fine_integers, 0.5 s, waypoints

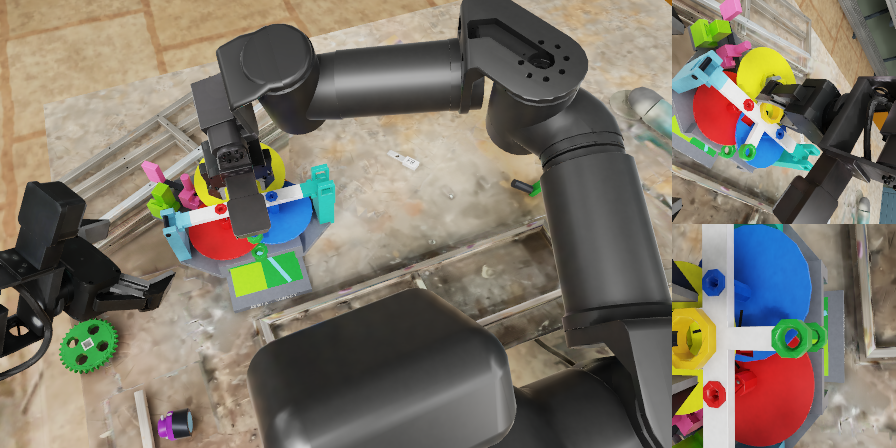R 489 22 243, 26 -1 -97, 7 100 0, 56. L 373 164 324, 47 -64 -61, -84 -54 -7, 106. Camera 12 44 877, 48 -18 -86, -35 -94 0
48861,2244,24264,993,28789,-60,5628,37264,16434,32354,21989,-12488,11410,10593

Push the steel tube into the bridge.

47374,1915,28788,1766,28944,397,6476,35156,17791,30567,20791,-17359,10780,8993
